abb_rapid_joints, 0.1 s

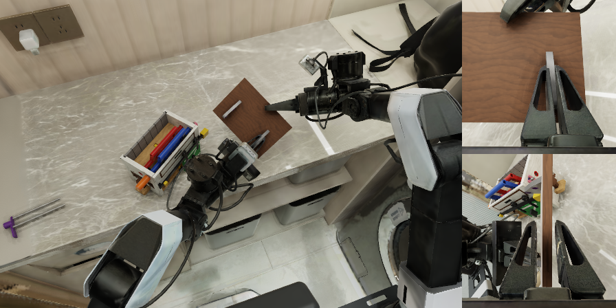R joints -6 125 -84 -5 70 10, 483 -221 134, 35 91 -23, 56 -40 -72, 18. L joints -47 150 -94 -60 -15 26, 432 -174 92, 49 -87 2, -81 -46 -37, 7. Camera 81 10 675, 49 -16 -85, -31 -95 0
T_ROB_R: MoveAbsJ [-5.5,124.7,-84.1,-5.3,69.9,10.1], vmax, fine, tool0;
T_ROB_R: g_MoveTo 18.2;
T_ROB_L: MoveAbsJ [-47.1,149.9,-94.3,-60.1,-15.0,25.5], vmax, fine, tool0;
T_ROB_L: g_MoveTo 7.0;

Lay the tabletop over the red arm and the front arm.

T_ROB_R: MoveAbsJ [-3.8,125.6,-83.6,-8.3,68.5,12.2], vmax, fine, tool0;
T_ROB_R: g_MoveTo 17.3;
T_ROB_L: g_MoveTo 0.0;
